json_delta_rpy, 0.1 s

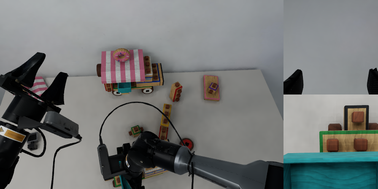R 160 55 112, -5 24 -97, 98 21 1, 95. L 307 189 455, 89 -41 20, 7 -31 -95, 65. Camera 14 15 800, 54 -3 -84, -5 -100 0

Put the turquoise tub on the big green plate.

{"right": {"position": {"x": -3.3, "y": -5.9, "z": -7.7}, "rotation": {"roll": -1.9, "pitch": 1.0, "yaw": 0.0}, "grip": 0.55}, "left": {"grip": 0.66}}
